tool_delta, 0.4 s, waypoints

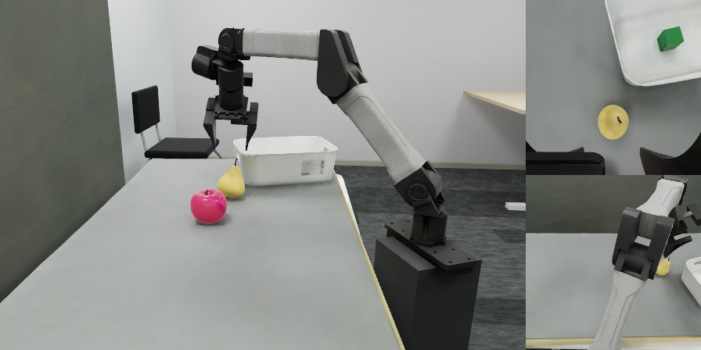R -79 248 1067, -3 90 43, 100 4 -2, 74. Camera 393, 0 29 96, 100 0 0

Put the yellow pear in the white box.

R501501505500497505500
